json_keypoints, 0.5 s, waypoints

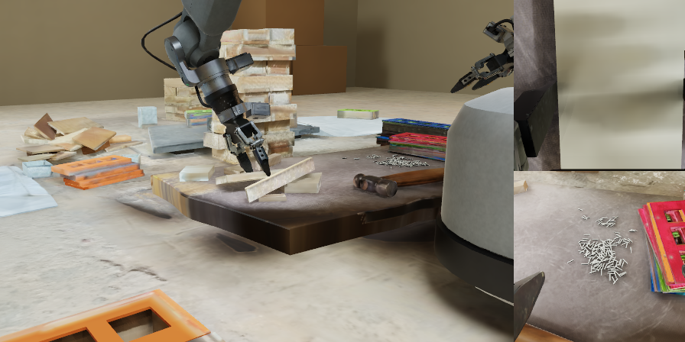R 292 -209 183, 79 12 -60, 16 -99 2, 101. L 447 221 23, -33 -29 -90, -94 18 29, 84. Camera -371 772 260, 81 -54 -23, -55 -83 -1
{"right": {"points": [197.6, -222.9, 255.4, 282.5, -148.7, 182.0, 302.1, -268.4, 184.0]}, "left": {"points": [486.8, 255.7, 130.4, 398.2, 230.2, 37.8, 495.6, 211.3, 7.8]}}

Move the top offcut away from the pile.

{"left": {"points": [491.0, 254.6, 163.3, 406.2, 228.3, 69.3, 496.7, 210.8, 41.8]}}
